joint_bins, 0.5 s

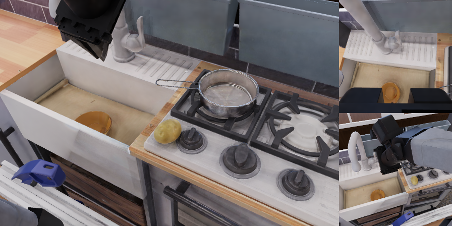R joints 23 78 55 -31 0 18, 290 139 99, 54 23 -81, 14 -97 -18, 8. Camera 11 -155 351, 61 37 -70, 50 -87 -3

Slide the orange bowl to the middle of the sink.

140 162 118 159 114 139 0
